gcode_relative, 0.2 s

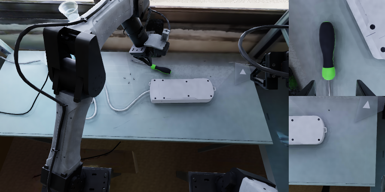R 248 -279 263, 42 1 -91, 3 -100 0, 98. L 436 3 80, -12 -42 -90, -93 37 -4, 41. Camera 55 6 554, 42 4 -91, 4 -100 -2

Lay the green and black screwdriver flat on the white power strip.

T2 G91 G1 X-3.9 Y-15.0 Z-20.2 A0.0 B0.3 C0.1 S53.4
